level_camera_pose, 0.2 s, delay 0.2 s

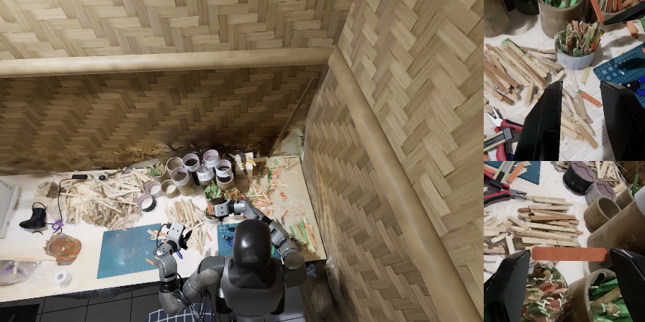R -134 1040 404, -90 43 11, -11 -47 87, 56. L -222 1001 289, 36 60 72, 91 -4 -42, 26. Camera 1208, 1 84 54, 100 -1 0
R466760351410543511489453587056 L444750322536560572591496458026

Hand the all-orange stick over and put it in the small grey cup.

R466758352410541512490452587044 L444750322536559572591496458026
